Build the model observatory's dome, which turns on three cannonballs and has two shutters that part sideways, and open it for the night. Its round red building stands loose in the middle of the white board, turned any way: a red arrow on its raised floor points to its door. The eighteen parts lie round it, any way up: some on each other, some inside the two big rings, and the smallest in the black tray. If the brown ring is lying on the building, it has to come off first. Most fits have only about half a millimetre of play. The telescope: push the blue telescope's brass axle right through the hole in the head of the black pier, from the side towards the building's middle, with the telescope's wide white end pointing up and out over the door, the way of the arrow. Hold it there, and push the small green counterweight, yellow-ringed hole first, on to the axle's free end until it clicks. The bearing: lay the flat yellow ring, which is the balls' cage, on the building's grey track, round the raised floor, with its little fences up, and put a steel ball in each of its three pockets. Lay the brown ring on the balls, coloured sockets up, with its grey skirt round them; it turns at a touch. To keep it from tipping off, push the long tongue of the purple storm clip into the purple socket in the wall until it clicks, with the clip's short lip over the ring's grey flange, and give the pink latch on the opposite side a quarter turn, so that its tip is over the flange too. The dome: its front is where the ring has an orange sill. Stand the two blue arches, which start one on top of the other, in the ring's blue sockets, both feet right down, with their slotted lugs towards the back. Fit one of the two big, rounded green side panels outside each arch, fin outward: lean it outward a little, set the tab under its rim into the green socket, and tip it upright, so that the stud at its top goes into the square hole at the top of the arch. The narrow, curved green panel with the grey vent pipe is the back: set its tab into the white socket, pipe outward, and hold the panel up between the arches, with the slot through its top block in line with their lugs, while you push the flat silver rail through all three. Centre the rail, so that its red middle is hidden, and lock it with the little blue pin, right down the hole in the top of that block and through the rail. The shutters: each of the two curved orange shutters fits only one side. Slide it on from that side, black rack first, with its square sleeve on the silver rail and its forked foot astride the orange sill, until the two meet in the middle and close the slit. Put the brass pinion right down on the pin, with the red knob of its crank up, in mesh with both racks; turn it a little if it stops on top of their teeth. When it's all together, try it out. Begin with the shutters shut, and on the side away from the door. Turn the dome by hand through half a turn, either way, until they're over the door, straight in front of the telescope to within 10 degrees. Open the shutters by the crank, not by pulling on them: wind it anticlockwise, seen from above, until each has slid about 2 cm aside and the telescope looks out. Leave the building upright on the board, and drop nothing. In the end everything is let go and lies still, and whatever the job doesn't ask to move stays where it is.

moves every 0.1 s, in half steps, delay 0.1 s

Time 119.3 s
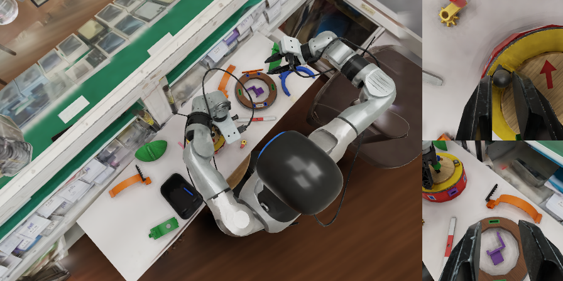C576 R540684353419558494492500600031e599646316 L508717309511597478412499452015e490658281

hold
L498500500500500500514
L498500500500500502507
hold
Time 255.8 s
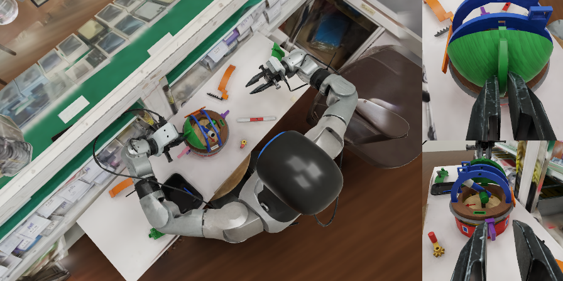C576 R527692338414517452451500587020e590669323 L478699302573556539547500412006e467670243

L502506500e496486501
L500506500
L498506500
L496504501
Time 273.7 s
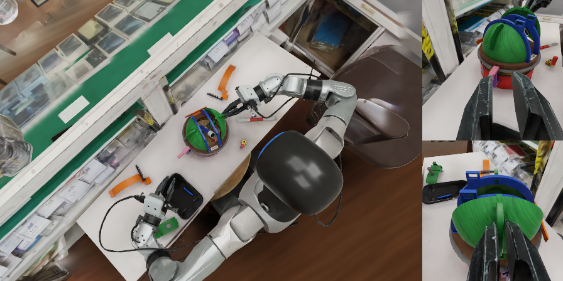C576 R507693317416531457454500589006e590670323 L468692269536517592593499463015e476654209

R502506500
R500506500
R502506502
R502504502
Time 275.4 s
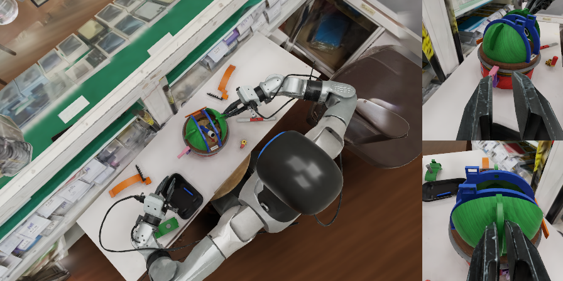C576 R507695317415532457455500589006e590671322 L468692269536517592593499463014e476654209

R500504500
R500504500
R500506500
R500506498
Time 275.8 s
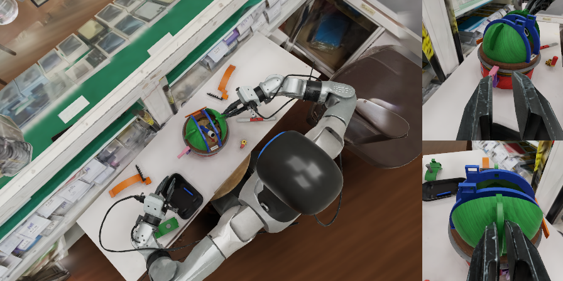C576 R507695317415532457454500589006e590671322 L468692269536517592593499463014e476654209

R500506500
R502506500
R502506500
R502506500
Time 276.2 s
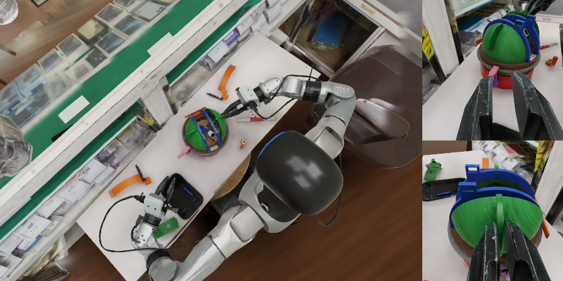C576 R507695317415531457454499589006e590672322 L468692269536517592593499463014e476654209

R502506500
R502506500
R502504500
R502504500
R502504500
R502504500
R502504500
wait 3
R500494500
R500486500
R500486500
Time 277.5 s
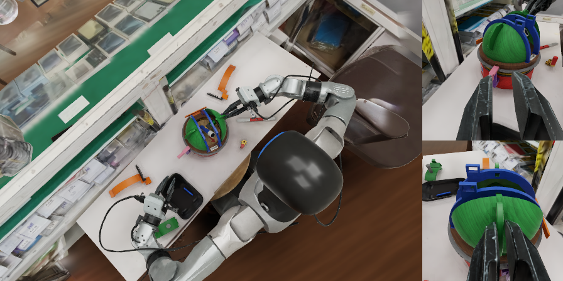C576 R507695317415531457454500589006e590671322 L468692269536517592593499463014e476654209

R498488502
R496488501
R496488501499500504495
R496488501
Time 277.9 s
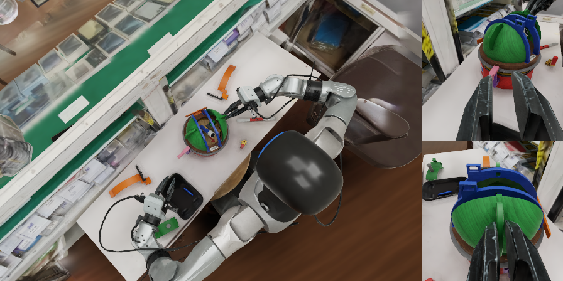C576 R507695317416532457455501589006e590671322 L468692269536517592593499463014e476654209

R496488501
R496492501
R498494500
R498498500
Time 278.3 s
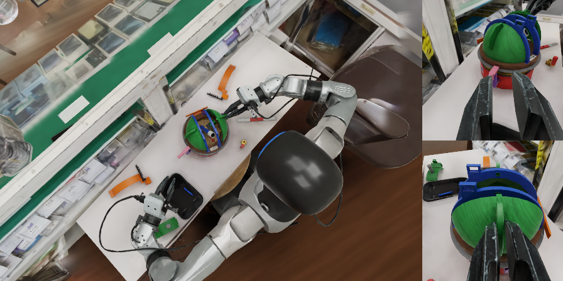C576 R507695317416532457455502589006e590671322 L468692269536517592593499463014e476654209

R498500500
R496502501
R498502500
R498502500
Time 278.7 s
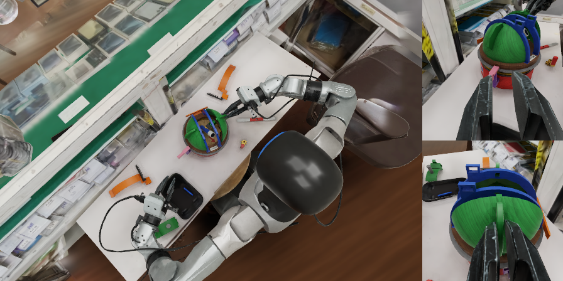C576 R507695317415531457455501589006e590671322 L468692269536517592593499463014e476654209

R498504500
R498506498
R500506498
R500506498
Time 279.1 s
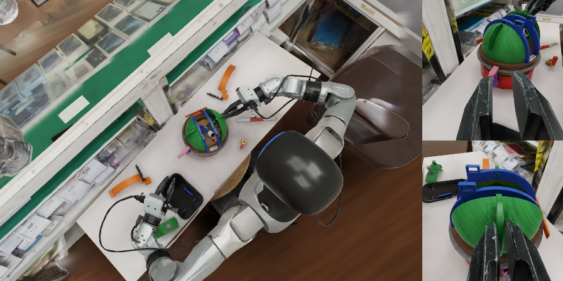C576 R507695317415530457455501589006e590672322 L468692269536517592593499463014e476654209

R500508498
R500506500
R500508500
R502506498
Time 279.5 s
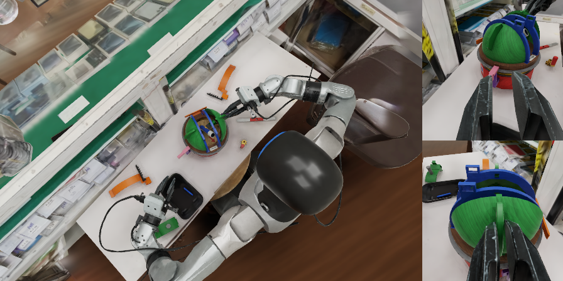C576 R507695317415530457455500589006e590672322 L468692269536517592593499463014e476654209

R502506498
R502506498
R502506498
R502506498
R502506500
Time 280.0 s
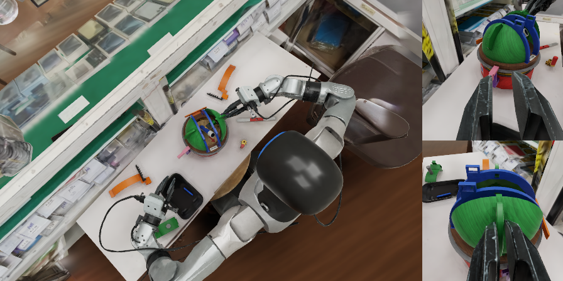C576 R507695317415530457454500589006e590672322 L468692269536517592593499463014e476654209

R502506500
R502506500
R502504500
R502504500
R502506500
R500504500
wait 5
R500494500
R500484500
R500484500
R498486502
R496488503
R496488503
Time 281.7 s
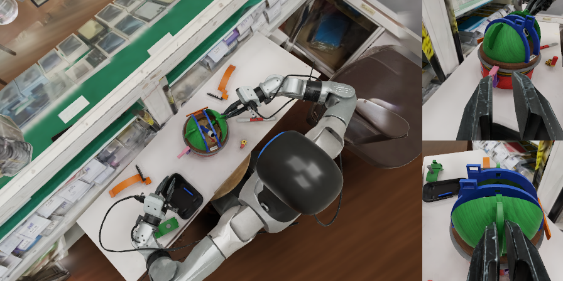C576 R507695317416532457455502589006e590671322 L468692269536517592593499463014e476654209

R498490500501502504495
R500492500501504504495
R500494498
R498496500
R498496500
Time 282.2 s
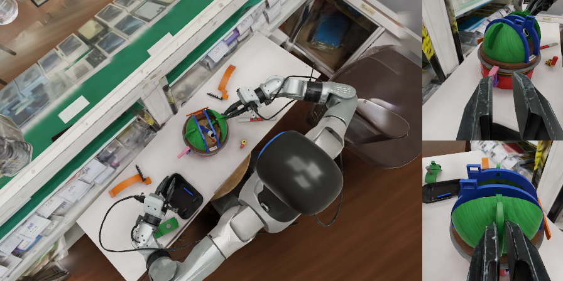C576 R507695316415531458456502590006e590671322 L468692269536517592593499463014e476654209

R498496500
R498496500
R498496500
R498496500
R498496500
R498496500
R500496502
R500496500
hold
R498496502
hold
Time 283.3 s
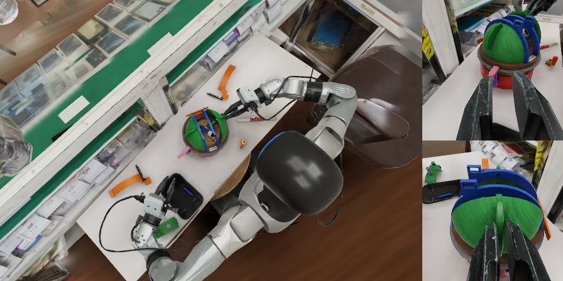C576 R507695316415531458456502590006e591671322 L468692269536517592593499463014e476654209

hold
R500496498502506500495
R501494494504512499495
R500494492502510500495
R499494494
R498496498
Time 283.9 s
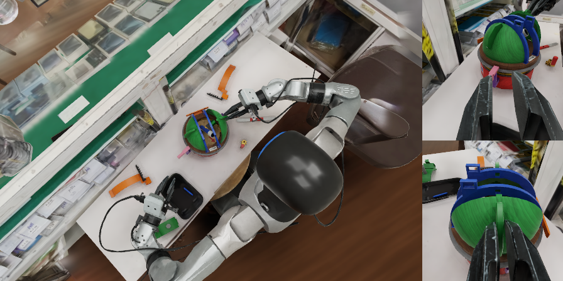C576 R508695316413532463461500592006e592670321 L468692269536517592593499463014e476654209

hold
R500500498
R500502498
hold
R500504498
R500506498
R500506500
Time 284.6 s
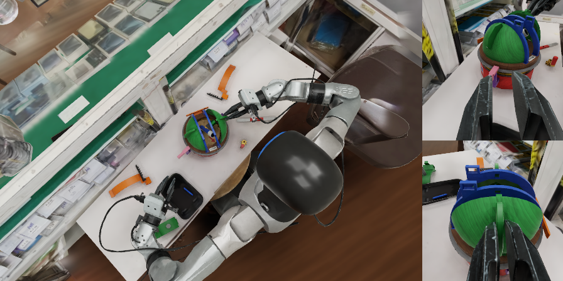C576 R507695316413532463461500592006e592670321 L468692269536517592593499463014e476654209

R500506502
R500506502
R500506500
R500504500
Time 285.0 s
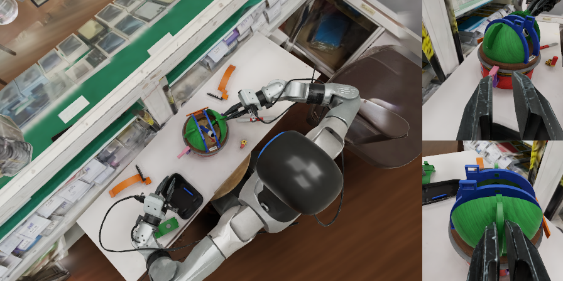C576 R507695316413531463461500592006e592670321 L468692269536517592593499463014e476654209

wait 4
R500500502
R502502502
hold
R502500500
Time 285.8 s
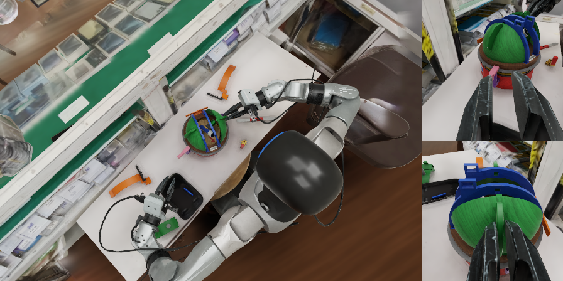C576 R507696316412531463461500592006e592671321 L468692269536517592593499463014e476654209

R500500498
hold
R497500496
R497500496
R496500499
hold
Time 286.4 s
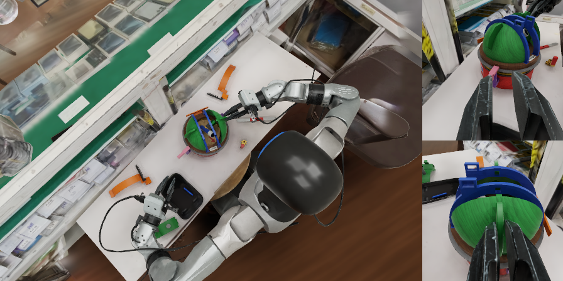C576 R507696316413532463461501592006e592671321 L468692269536517592593499463014e476654209

R496498503
R499500504
R501498504
R500498500
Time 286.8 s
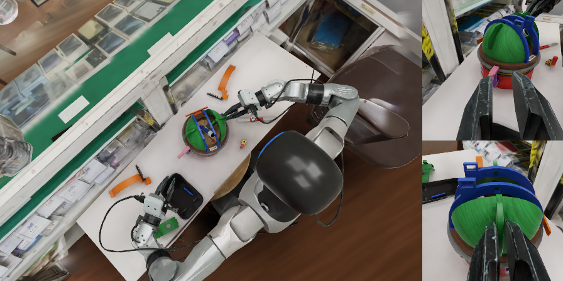C576 R507696316413532463461500592006e592671321 L468692269536517592593499463014e476654209

R500498500
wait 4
R500498500500498502494
R500498502
R500500502
R501502504
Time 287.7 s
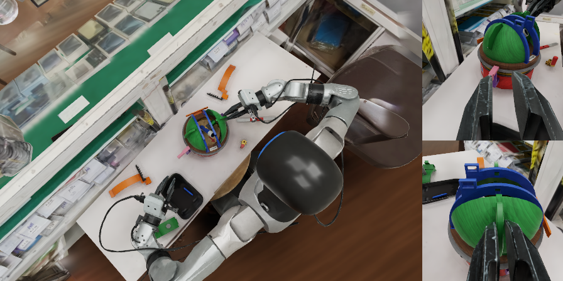C576 R507696316413531463461500592006e592671321 L468692269536517592593499463014e476654209

R500504500
R500504500
R500504500
R500504500
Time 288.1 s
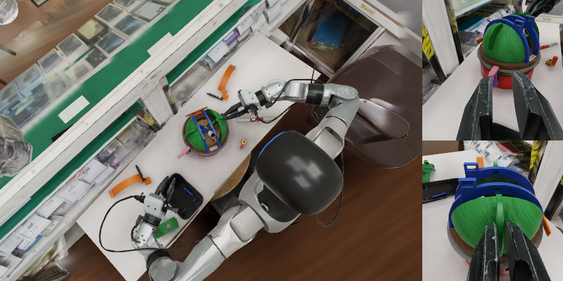C576 R507696316413531463461500592006e592671321 L468692269536517592593499463014e476654209

R500504500
R500504500
hold
hold
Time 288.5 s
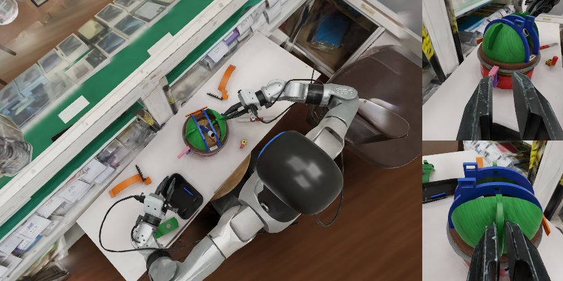C576 R507696316412531463461500592006e592671321 L468692269536517592593499463014e476654209

hold
hold
hold
hold
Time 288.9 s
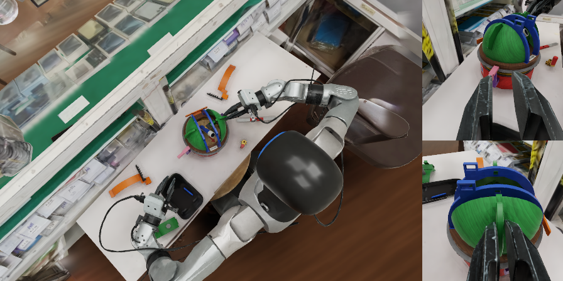C576 R507696316412531463461500592006e592671321 L468692269536517592593499463014e476654209

hold
hold
R496502499502496491494
R491502498506494487494
R491502498508496480494
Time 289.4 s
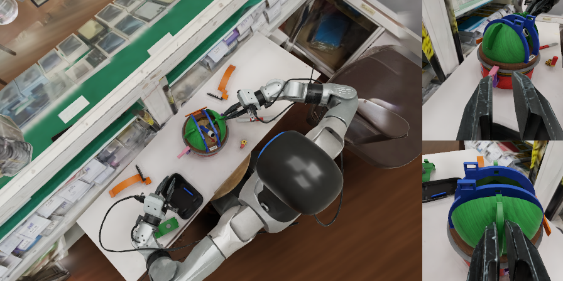C576 R506696316414533462459499591006e591671322 L468692269536517592593499463014e476654209

R493504493506498478494
R495502493505500483494
R495504493505500485494
R495504495507500482494
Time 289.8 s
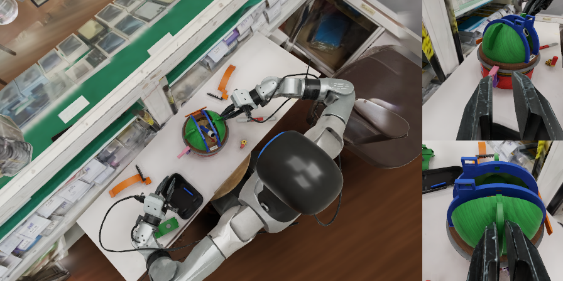C576 R505697315419544462457500590006e588668324 L468692269536517592593499463014e476654209

R495502497505500485494
R499502496502502491494
hold
hold
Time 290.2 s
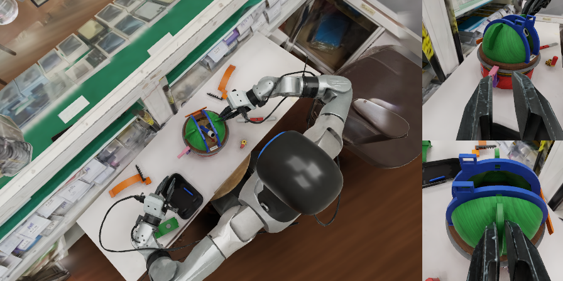C576 R504697315422551463457500590006e585667326 L468692269536517592593499463014e476654209

hold
hold
hold
hold
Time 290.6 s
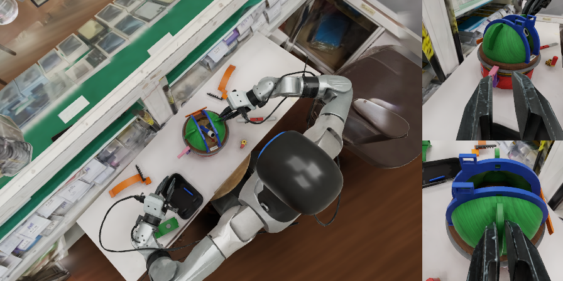C576 R504697315422551464458500591006e585667326 L468692269536517592593499463014e476654209

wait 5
R500500500500500500514
R498498500500500500509
R498496500500498502506
R496494501
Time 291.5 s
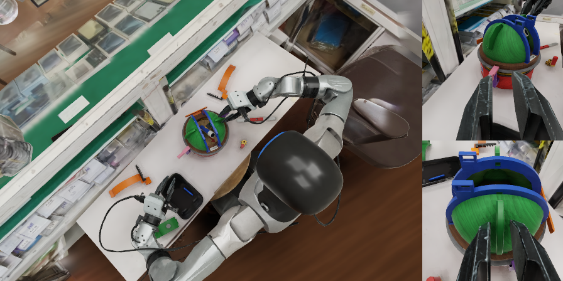C576 R504697315422551464458500591015e586667326 L468692269536517592593499463014e476654209

R503490506
R512488510
R525478515
R534470516
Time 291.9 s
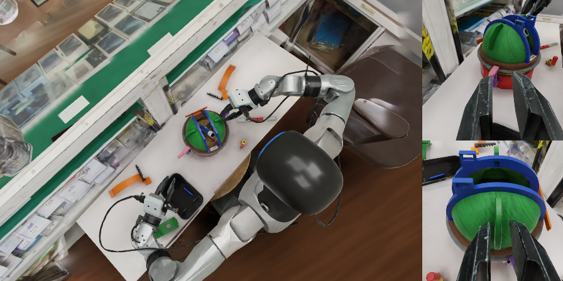C576 R506696316422552464458500591015e587665326 L468692269536517592593499463014e476654209

R522474510
R506482501
R497490496
R498496498
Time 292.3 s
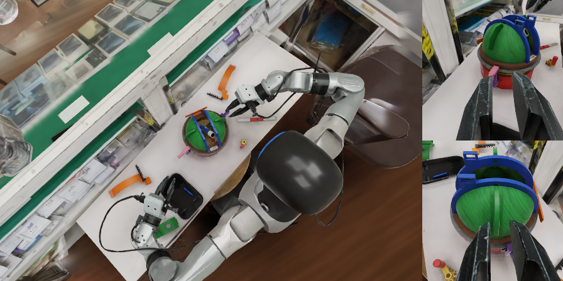C576 R510693318422551464458500591015e590661324 L468692269536517592593499463014e476654209

hold
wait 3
L494494479500500500513
L486490458502500502513
L482478426514500508507
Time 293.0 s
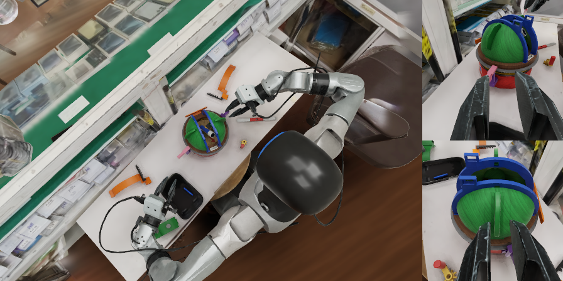C576 R510693318422551464457499591015e590661324 L468692267537516591593499462023e477654208

L484468407525504515500
L496480397535486522500
L496470407548470536500
L490480425541456543500e626590415
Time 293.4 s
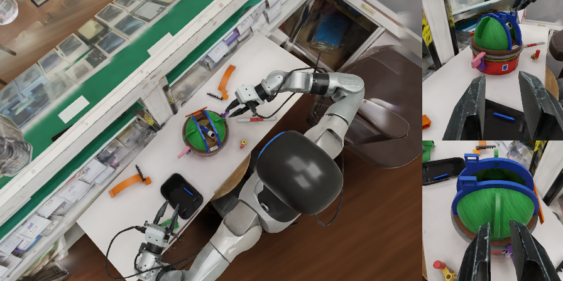C576 R510693318422551464457499590015e590661324 L470693249531508595595501469027e483660202

L495518430522452530500e624592437
L501566422492446510500
L501574431478446502500
L503584432475444497500
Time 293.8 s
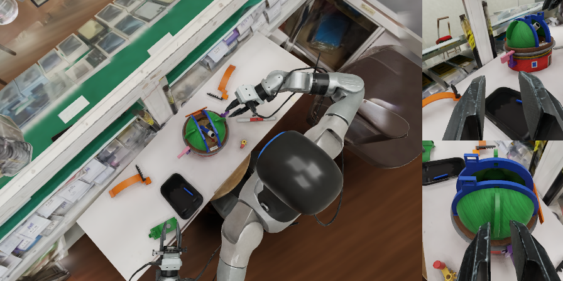C576 R510693318422550464458499591015e590661324 L468697236498498600598519503027e502672191

L505590432472444491500
L504588444469450490500
L503582455471456489500
L498570478476466490500e527512501
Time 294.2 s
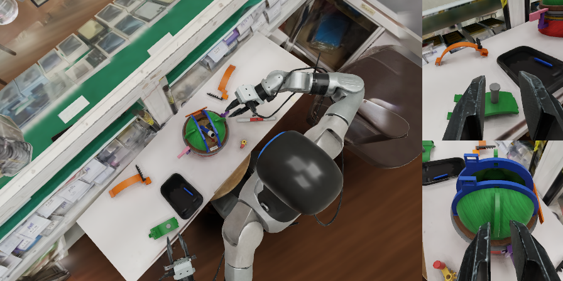C576 R510693318422550464458499591015e590661324 L467711226464513593593519533027e510676191

L493560495480474492500e519510503
L490542510487486494500
L489526516491494496500
L496514509495496497500
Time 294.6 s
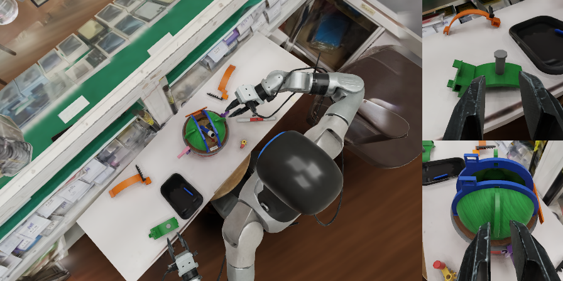C576 R510693318422550464458499591015e590661324 L465720225452524585588520544027e512678191

L503508504
L506504501
L508504498
L508504498
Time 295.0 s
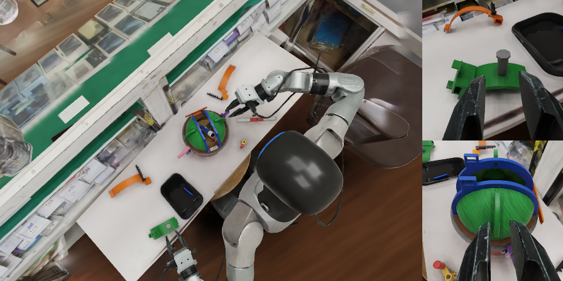C576 R510693318422550464458499591015e590661324 L464721226451525584587520545027e512678191

L507504497
L507504497
L506504499
L502502500
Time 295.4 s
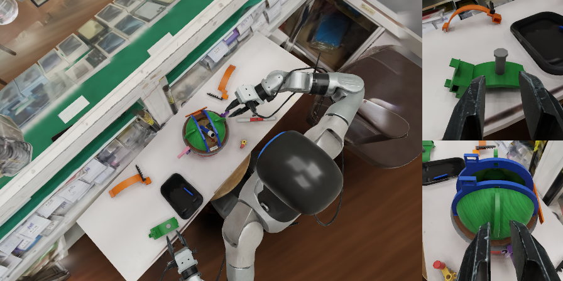C576 R510693318422550464458499591015e590661324 L465722226451525584587520545027e512678191

hold
hold
L494502511
L488504521
L486504525
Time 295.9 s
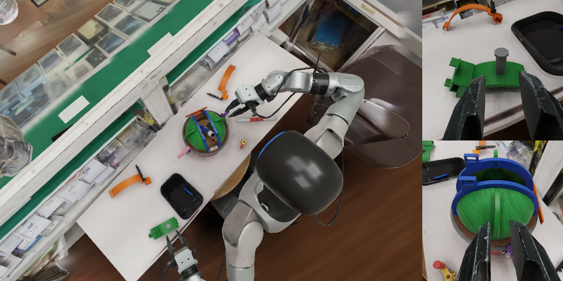C576 R510693318422550464458499591015e590661324 L464722227451526583587519545027e512678191

L485504525
L488504523
L489502518
L492500512
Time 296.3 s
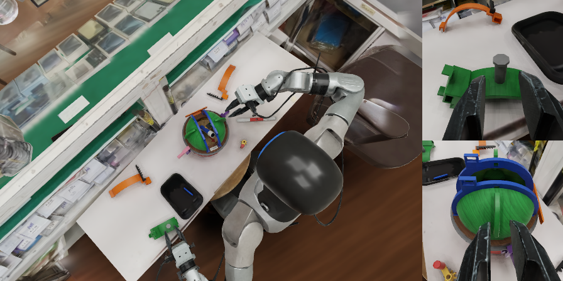C576 R510693318422550464458499591015e590661324 L462723230451526583587519545027e510678191

L492500512
L490500514
L489500516
L491500516
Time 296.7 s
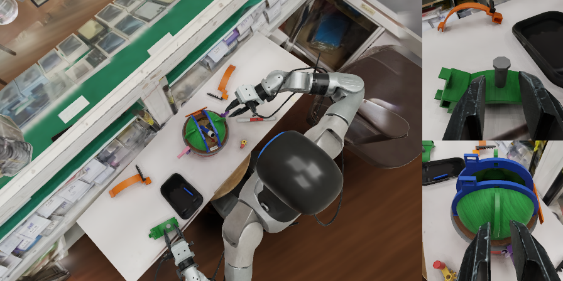C576 R510693318422550464458499591015e590661324 L461724231451526583587519545027e510679192

L492500512
L496498509
L495496507
L497496505
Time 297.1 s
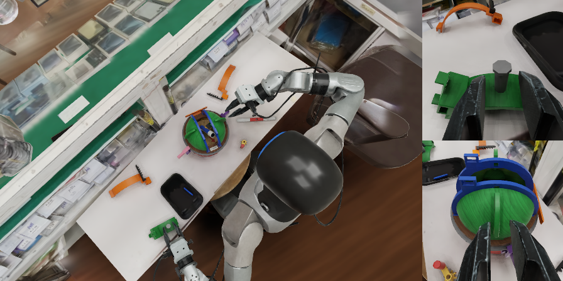C576 R510693318422550464458499591015e590661324 L461724233451526583587519545027e509679192

L497496505
L496498503
L496498503
L498498502
hold
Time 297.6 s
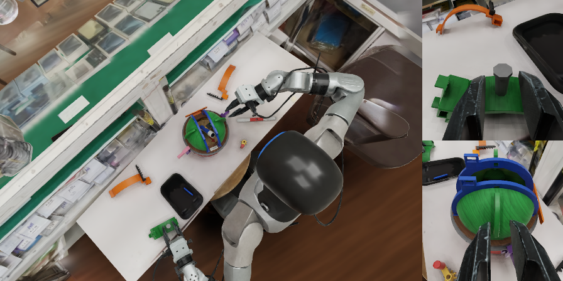C576 R510693318422550464458499591015e590661324 L461724233451526583587519545027e509679192

hold
L500498500500498500474
L500500500500498500474
L500500500500498500487
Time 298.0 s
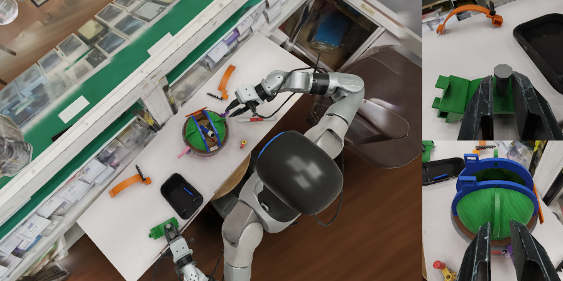C576 R510693318422550464458499591015e590661324 L460724233451526583587519545012e509679192

L498500498500500500490
L500500500500500500490
L500500500500500500490
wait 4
L500484500
L500470500
L498458500
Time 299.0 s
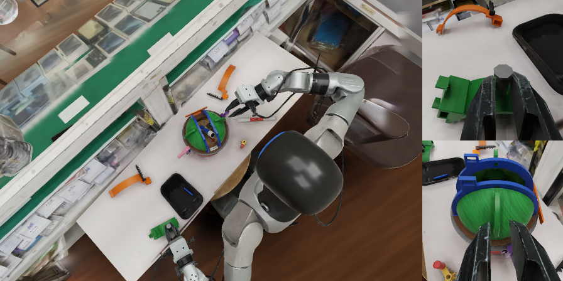C576 R510693318422550464458499591015e590661324 L461723233451527583587519545011e509677191

L496454503
L494468503
L494482503
L494492501
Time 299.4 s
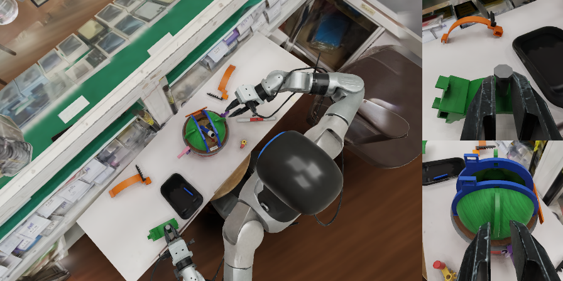C576 R510693318422550464458499591015e590661324 L461717233452527583588519544011e508671189

L496496501
L496496501
L498496498
hold
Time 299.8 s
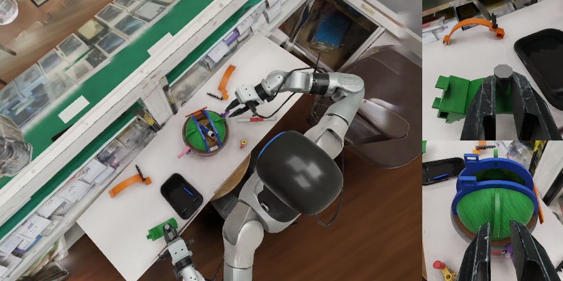C576 R510693318422550464458499591015e590661324 L461716233451526583587520545011e508671189

hold
hold
hold
R522510506504502491513
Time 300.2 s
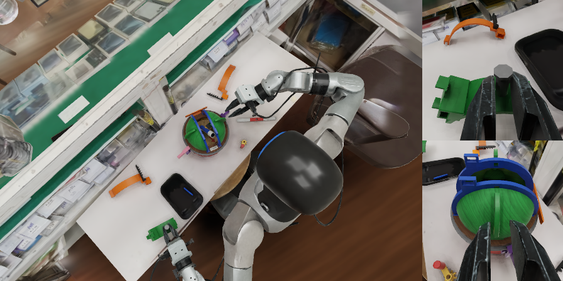C576 R510693318422550464458499591015e591661324 L460716233451526583587520545011e508671189

R541522511509504482513
R567546512516508466507
R579562509519512460500
R589574509518516458500
